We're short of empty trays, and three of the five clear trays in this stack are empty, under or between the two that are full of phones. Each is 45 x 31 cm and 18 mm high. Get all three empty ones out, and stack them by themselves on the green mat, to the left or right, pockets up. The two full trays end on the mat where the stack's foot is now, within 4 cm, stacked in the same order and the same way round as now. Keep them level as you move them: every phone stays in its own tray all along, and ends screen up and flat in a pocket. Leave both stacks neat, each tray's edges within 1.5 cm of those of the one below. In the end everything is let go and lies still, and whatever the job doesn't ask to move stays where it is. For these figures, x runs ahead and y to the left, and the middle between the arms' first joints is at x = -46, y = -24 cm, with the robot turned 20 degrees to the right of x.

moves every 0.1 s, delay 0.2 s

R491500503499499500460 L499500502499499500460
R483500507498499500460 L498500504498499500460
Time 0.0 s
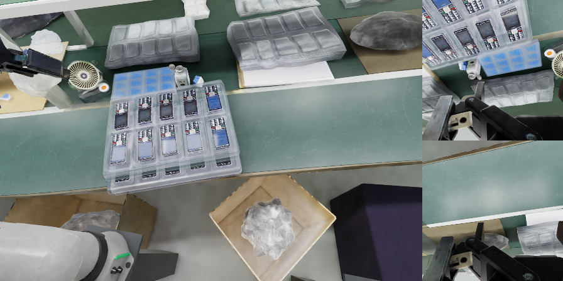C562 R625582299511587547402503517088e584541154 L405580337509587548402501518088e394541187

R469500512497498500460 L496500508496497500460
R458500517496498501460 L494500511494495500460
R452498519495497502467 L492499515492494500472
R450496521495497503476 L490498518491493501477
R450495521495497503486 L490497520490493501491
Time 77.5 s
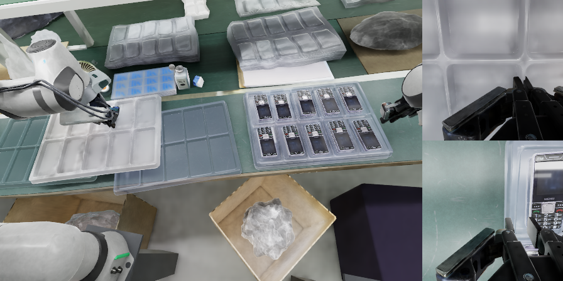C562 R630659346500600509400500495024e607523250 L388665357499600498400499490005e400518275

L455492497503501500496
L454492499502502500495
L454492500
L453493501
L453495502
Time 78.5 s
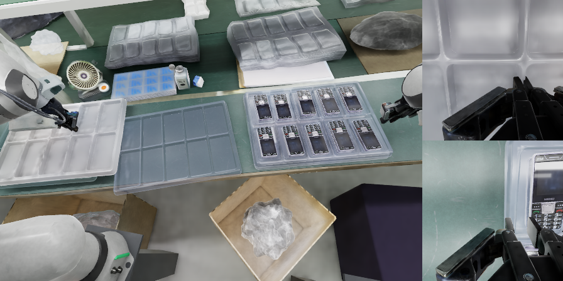C562 R630659346500600509400500495024e607523250 L354662353500600500400500493005e392519274

L452503503499501500495
L457504503
L464505503
L474510504
L483513504499501500495
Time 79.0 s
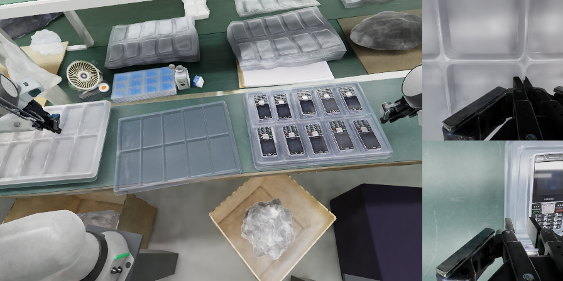C562 R630659346500600509400500495024e607523250 L336663352500600500400500495005e388522279

L488515504
L490514504
L490511505
L491510505
L492509506
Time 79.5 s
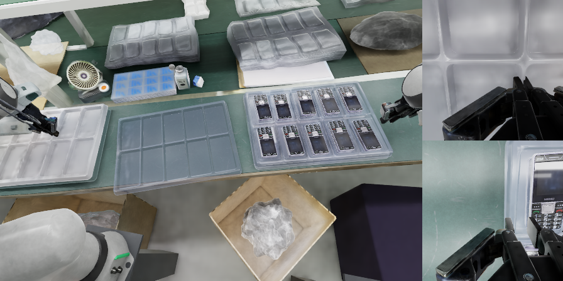C562 R630659346500600509400500495024e607523250 L333667351501600499400501495005e385524283

L494509506
L494509506
L495506506
L494504506
L495502505
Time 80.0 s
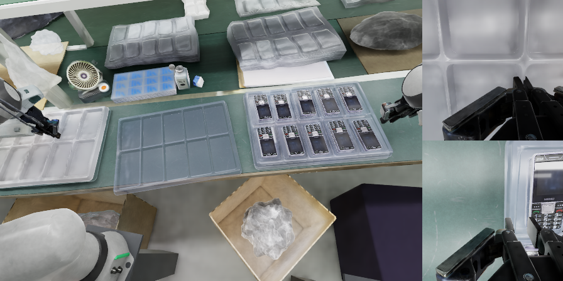C562 R630659346500600509400500495024e607523250 L332671351501600499400501495005e384525285

L494501505
L494501505
L495501505
L496501505
L497501504
L498500502
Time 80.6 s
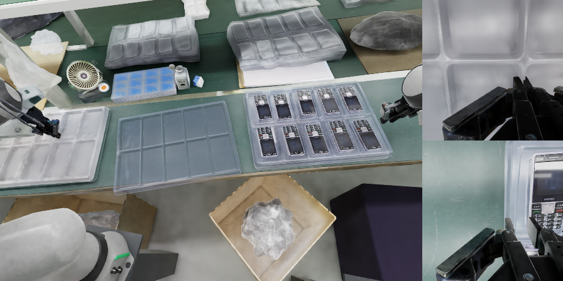C562 R630659346500600509400500495024e607523250 L331671352500600499400500495005e384526286

hold
hold
hold
hold
L501499499500500500534
L501499499500500500534
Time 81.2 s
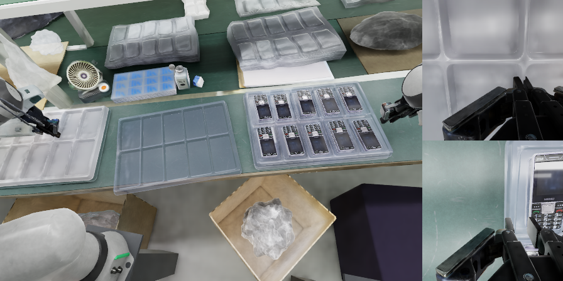C562 R630659346500600509400500495024e607523250 L330672353500600500400500495005e384526287

L501499499500500500533
L501499499500500500519
L501499499500500500505
hold
hold
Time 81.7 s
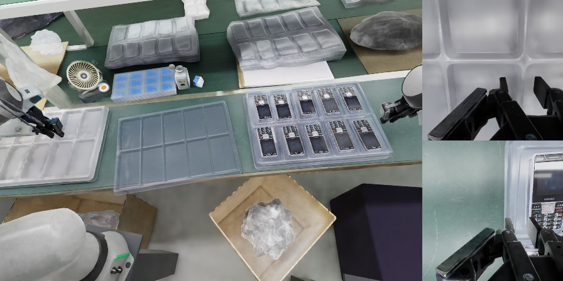C562 R630659346500600509400500495024e607523250 L330671353500600500400500495038e384526286

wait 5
L501490499
L501481499
L506468499
L511458497
L525463495
L537472493499498500500
L547484490498497501500
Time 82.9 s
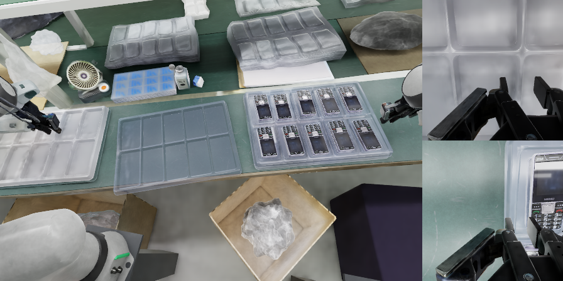C562 R630659346500600509400500495024e607523250 L332663355500600501400500497038e386524282

L552493489498497501500
L553497489498498501500
L551497491
L549496493499498502500
L548496493500497502500
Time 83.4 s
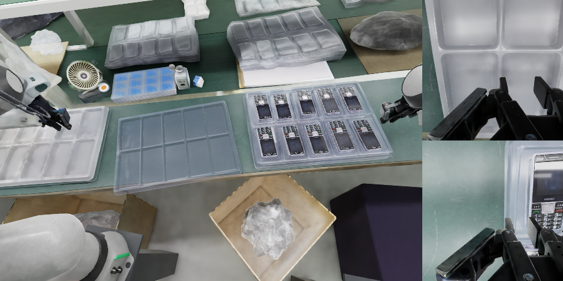C562 R630659346500600509400500495024e607523250 L348660354502600500400502495038e391520275

L548495494500497502500
L548495494500497502500
L548495494500497502500
L548495494500497503500
L548495494501498503500
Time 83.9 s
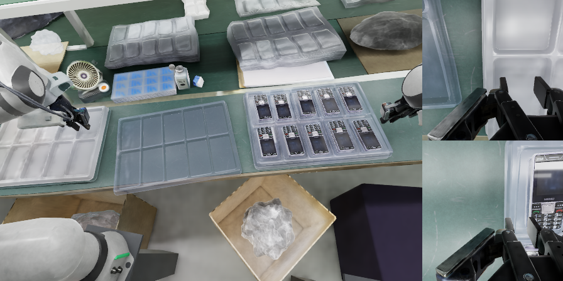C562 R630659346500600509400500495024e607523250 L368660353502600499400502494038e396517271

L548495494501498503500
L547495494501498502500
L547495495501497502500
L546495495501497502500
L547495496501497502500
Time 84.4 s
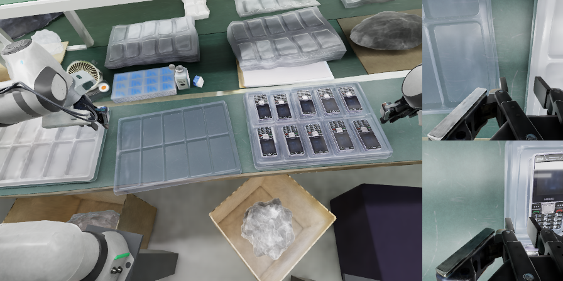C562 R630659346500600509400500495024e607523250 L385660353502600499400502493038e399516268

L547496495501497502500
L547496496501497502500
L547496496501497502500
L547496496501498502500
L547496496501498502500
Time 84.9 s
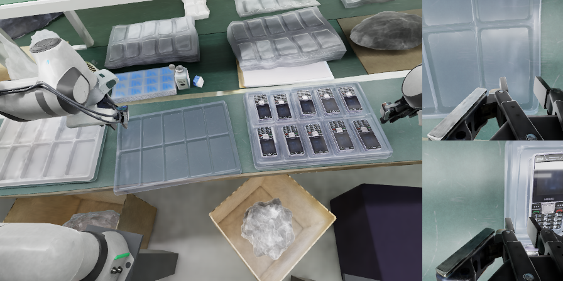C562 R630659346500600509400500495024e607523250 L405660352502600499400502491038e403516266

L546496496501497502500
L546496497501497502500
L546496498501497502500
L547496500501497502500
L548496501501497502500
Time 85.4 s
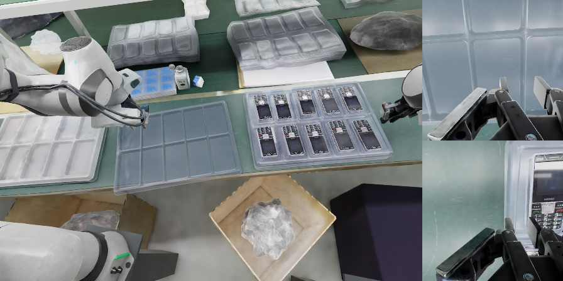C562 R630659346500600509400500495024e607523250 L423660350502600499401502489038e407516266

L548497502501497502500
L548499503500497503500
L548501503500498503500
L546503503499498503500
L534505504498498502500
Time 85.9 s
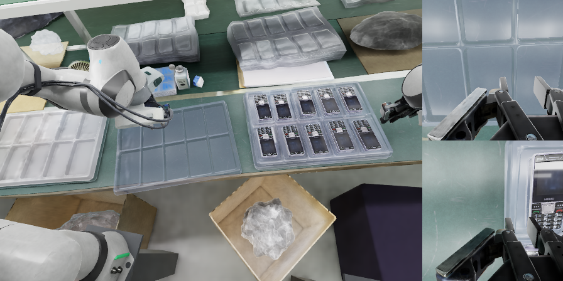C562 R630659346500600509400500495024e607523250 L439658350502600501401502488038e409516266

L529508504498498502500
L524509505498497503500
L523510504498497503500
L522509504498498503500
L518508503498498503500
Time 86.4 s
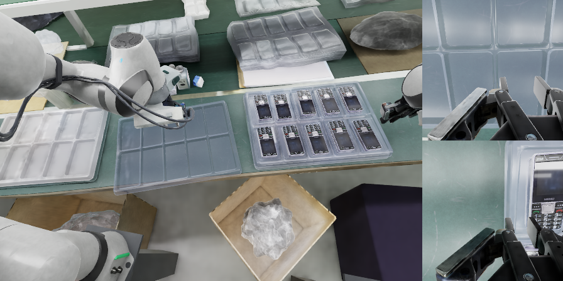C562 R630659346500600509400500495024e607523250 L452658349502600501401502487038e412517268

L512510504499498503500
L508511504499498503500
L507513504499498502500
L507514504
L508515505
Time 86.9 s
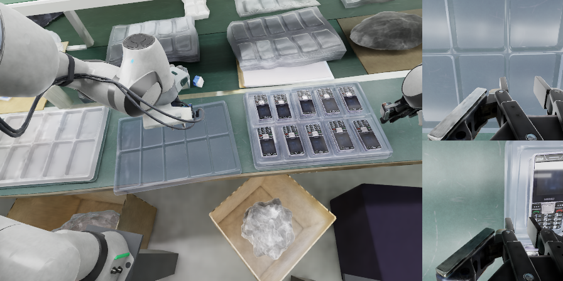C562 R630659346500600509400500495024e607523250 L456660349501600500401501486038e414518271

L509515505
L508512505
L507509505
L506506506
L506505506
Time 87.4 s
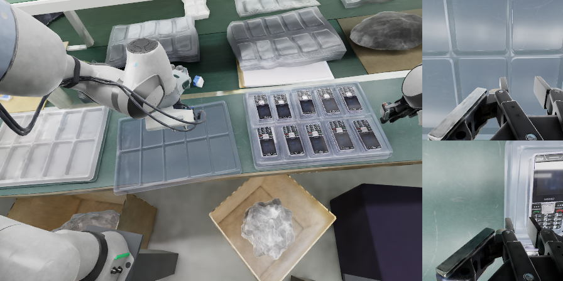C562 R630659346500600509400500495024e607523250 L457663349502600499401501486038e415519274

L506505506
L506505504
L504505503
L502503501
hold
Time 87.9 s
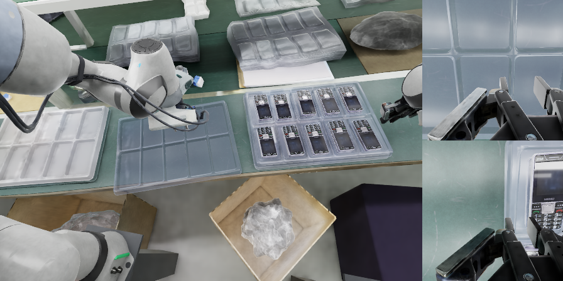C562 R630659346500600509400500495024e607523250 L458664350500600500401500485038e415520275

hold
L499498500
L499498500
L498498500
L498498499
L498498499
L498498499
L498498499
L498498499
L498498499
L498498499
L498498499
L498498499
L498498499
L498498499
L498499499
L498499498
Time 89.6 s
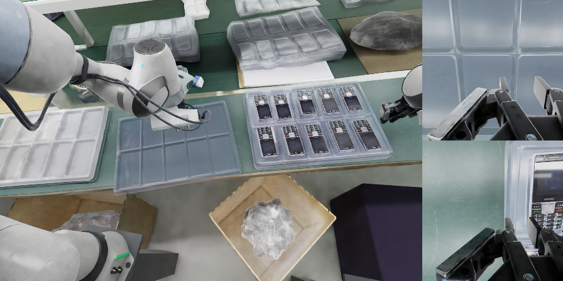C562 R630659346500600509400500495024e607523250 L459665351500600500401500485038e416520276

L498500498
hold
hold
hold
hold
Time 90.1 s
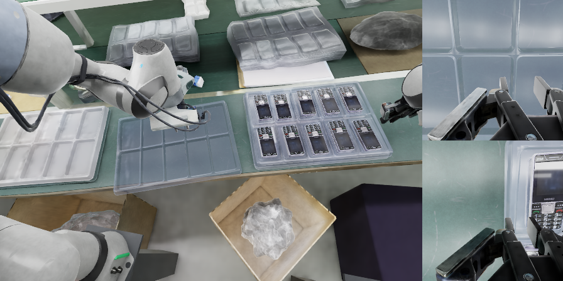C562 R630659346500600509400500495024e607523250 L458665350500600500401500485038e416520276

hold
L501508501
L502516502
L502525502
L503533503
L504536504
L505537504
L506530504
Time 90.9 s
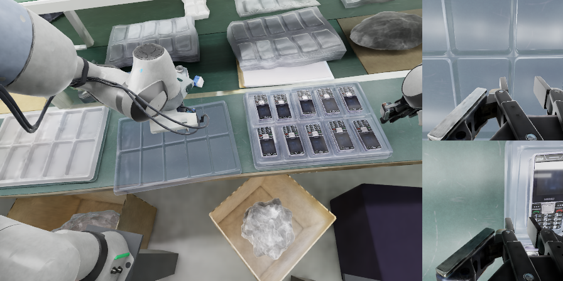C562 R630659346500600509400500495024e607523250 L457669350500600501401500485038e416521278

L507521504
L508514505
L508510506
L508509507500500500462
L508509506500500500462
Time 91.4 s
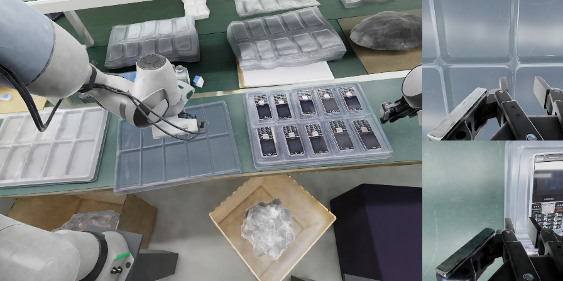C562 R630659346500600509400500495024e607523250 L457674349500600500401500485038e417523283

L507509505500500500464
L506508504499500500482
L503507502
L501504501e502503504
L501504501
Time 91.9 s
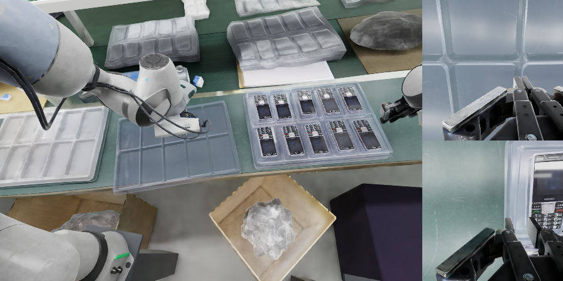C562 R630659346500600509400500495024e607523250 L458674350500600501401500485004e418524283

L501504500
L501504500
L501504500
L501504500
L501498500
L501491500
L501480500
L501468499
L500458497
L499450494
L499452491
L498457490
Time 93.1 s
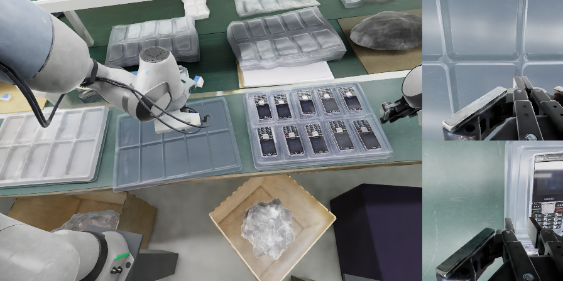C562 R630659346500600509400500495024e607523250 L459668353499600501401499484004e417522280

L498469489
L498481488
L498489488498502499496
L498492488498502499496
L498493488498502499496
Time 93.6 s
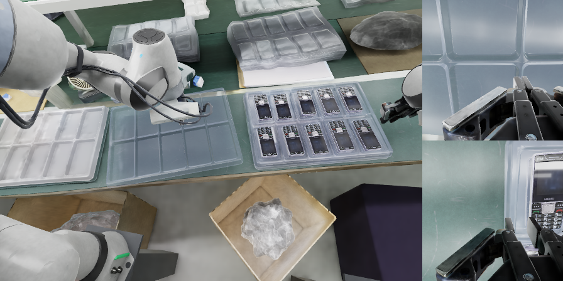C562 R630659346500600509400500495024e607523250 L459659353499600502401499483004e415519273

L498493488498502499496
L498492490
L497492493
L496494496
L497497499
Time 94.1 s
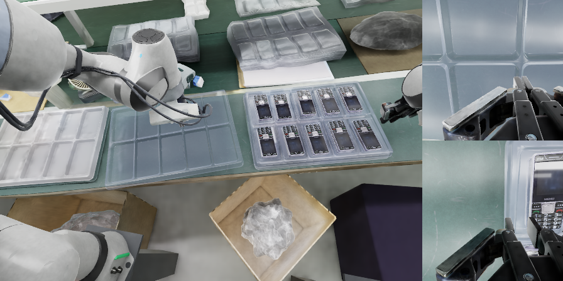C562 R630659346500600509400500495024e607523250 L459659351499600500401499485004e415518272

L498500500
L500502501
L501502502
L502502502
L502502502
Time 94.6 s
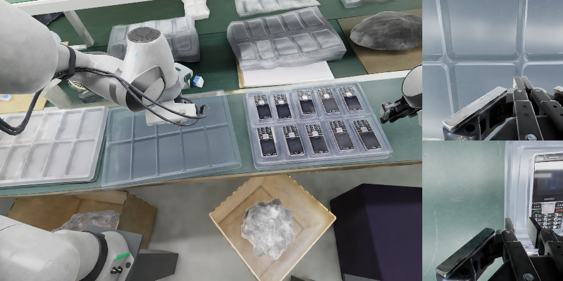C562 R630659346500600509400500495024e607523250 L458657350499600500401499485004e414518270

L502502502
L502502502
L502502502
L502502502
L502502502
L502502502
L502502502
L502502502
L502502502
L501502502
L501501502
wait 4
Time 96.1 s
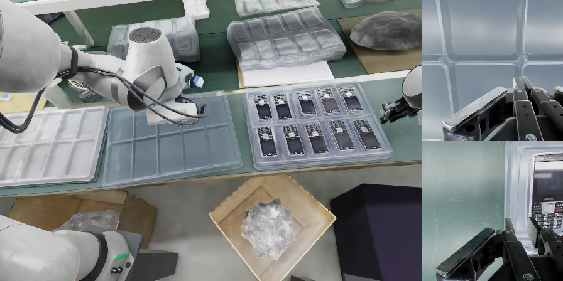C562 R630659346500600509400500495024e607523250 L458657350500600500401500485004e414518271

hold
L491500502
L482500504
L469500507
L458500509
L451500509
L449499508
L449498506
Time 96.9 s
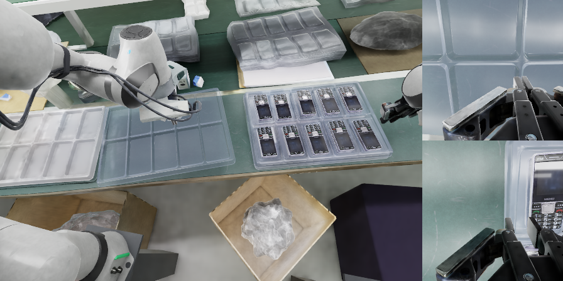C562 R630659346500600509400500495024e607523250 L451658353500600499401500485004e413518271

L451497504
L451496501
L451495498502502500496
L451494496
L451492493
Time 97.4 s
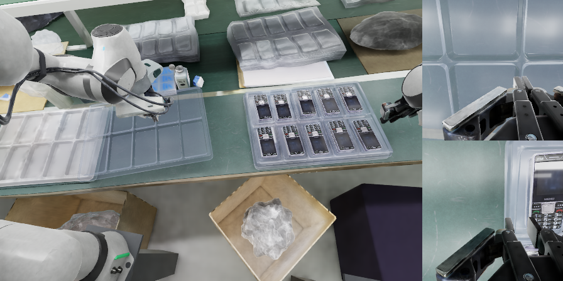C562 R630659346500600509400500495024e607523250 L431659358500600499401499485004e409518272

L451491491
L451491489502502500496
L452491488
L452491488
L453491488502502499496
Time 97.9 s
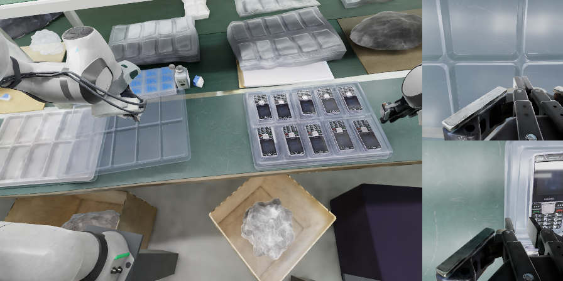C562 R630659346500600509400500495024e607523250 L413660359499600499401499487004e405517272

L453491488
L453492488502502500496
L453492488
L455492488502502500496
L455492489502503500496
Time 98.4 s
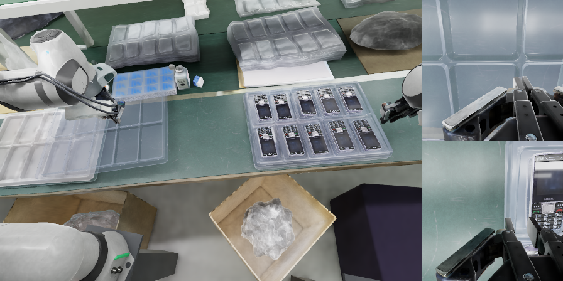C562 R630659346500600509400500495024e607523250 L396659358500600499401500488004e402517270

L455492489502503500496
L455492490
L455492491
L455493493501502500496
L455493495
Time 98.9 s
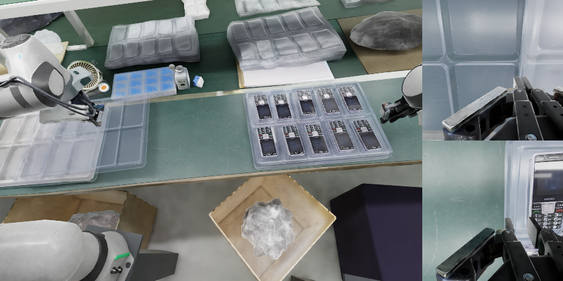C562 R630659346500600509400500495024e607523250 L376659355500600499400499490004e398517270

L455494496
L455496496500502499496
L455499496
L454501496499502499496
L453502497
